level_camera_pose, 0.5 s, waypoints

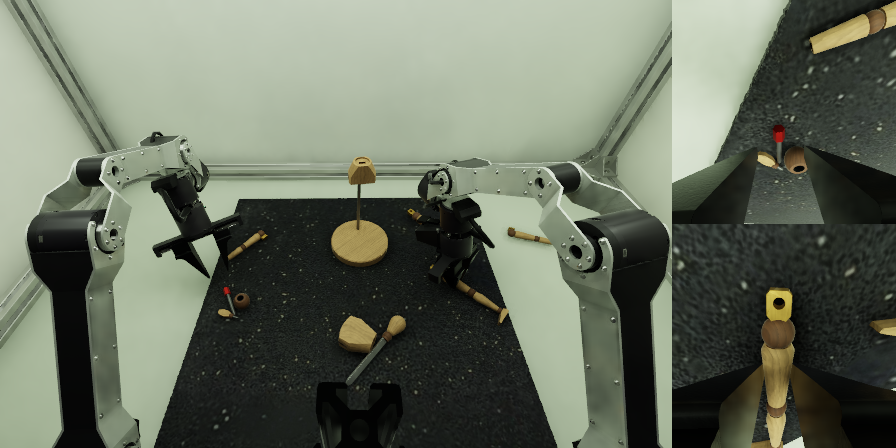R 230 576 398, 17 97 -16, 68 0 73, 20. L -255 536 408, 24 90 -36, 89 -6 45, 36. Camera 591, -2 71 70, 100 3 0
R558644350517597484568500573020 L436634352524590464589494545036

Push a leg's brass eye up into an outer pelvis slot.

R557644350517597484568500573010 L439644348521589460589500546035
